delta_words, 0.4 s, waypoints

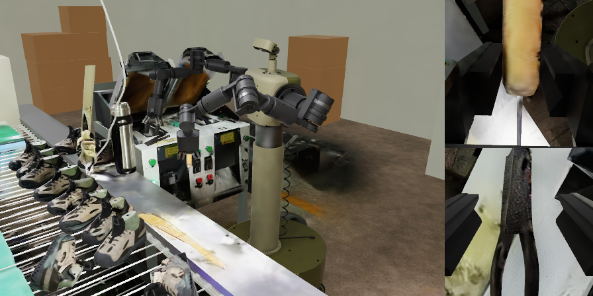R -407 689 2143, -16 94 -31, -89 0 46, 55. L -154 687 1688, -4 87 50, 100 0 8, 26. Camera 897, 0 34 94, 100 0 0

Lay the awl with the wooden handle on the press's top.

R up 3 near 16 ccw 1 open 1 L right 0 close 26
